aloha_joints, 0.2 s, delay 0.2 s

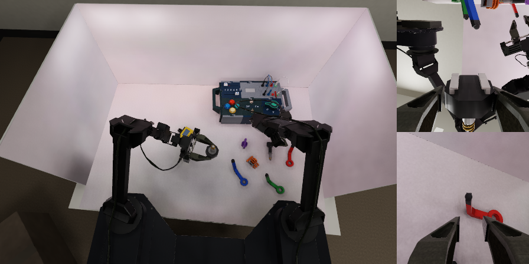R joints 13 39 14 -43 80 118, 340 -343 64, -29 -77 -56, -89 0 45, 25. L joints -17 40 32 89 -88 160, 260 0 136, -28 -96 -2, 96 -28 -3, 51. Camera -13 37 922, 42 2 -91, 4 -100 -1
[-0.302, 0.691, 0.550, 1.553, -1.540, 2.789, 0.75, 0.232, 0.687, 0.249, -0.752, 1.401, 2.067, 0.37]

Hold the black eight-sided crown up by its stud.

[-0.304, 0.683, 0.538, 1.545, -1.545, 2.788, 0.58, 0.232, 0.687, 0.249, -0.752, 1.401, 2.067, 0.37]
